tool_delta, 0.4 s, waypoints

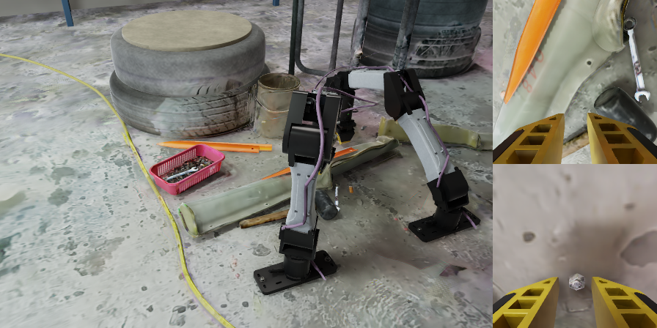R 342 775 1294, 1 100 3, -29 -3 96, 29. L 186 677 968, -7 97 24, 87 17 -46, 21. Camera 788, 0 56 83, 100 0 0

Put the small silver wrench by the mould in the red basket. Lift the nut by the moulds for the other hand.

R498502490498500502500 L537585533509507468499
